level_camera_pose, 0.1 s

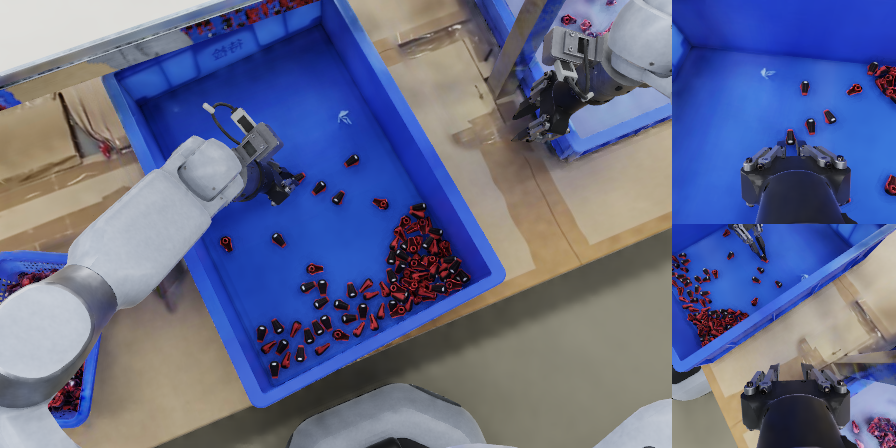R 277 964 408, -29 96 4, 12 0 99, 36. L -74 1115 375, 35 90 27, 61 0 -79, 16. Camera 1132, 0 97 26, 100 0 0
R569741352471596504512500599036 L482779344535590527561500421016

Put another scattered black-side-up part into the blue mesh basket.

R569741352471596504512500599037 L481777342535590527561500421000
